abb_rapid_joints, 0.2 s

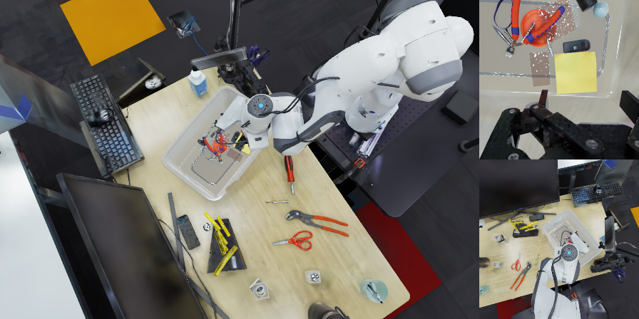R joints 24 15 -46 -144 14 157 -140, 425 -220 104, 1 -12 -99, -97 -26 2, 88. Camera 719 84 1252, -18 -22 -96, -77 64 0
MoveAbsJ [23.6,15.2,-45.6,-144.1,13.8,157.1,-139.9], vmax, fine, tool0;
g_MoveTo 87.6;

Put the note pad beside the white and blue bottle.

MoveAbsJ [18.6,17.6,-41.4,-143.1,17.7,159.2,-146.2], vmax, fine, tool0;
g_MoveTo 87.4;
